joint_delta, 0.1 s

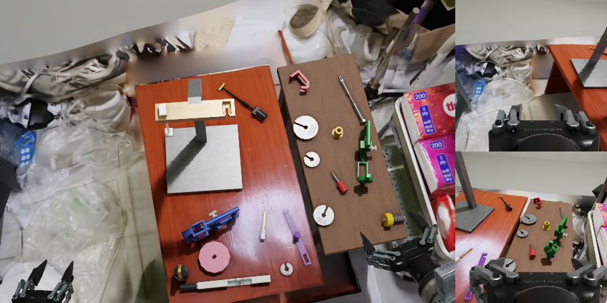R joints -113 67 51 115 18 -10 -22, 296 -331 144, 78 22 -59, 28 -96 2, 103. L joints 111 -68 -50 -119 -26 21 20, 295 313 149, 74 -22 -63, -18 -98 12, 53. Camera 108 6 1352, 30 -4 -95, -13 -99 0

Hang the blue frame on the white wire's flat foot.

L474477484462442616464486
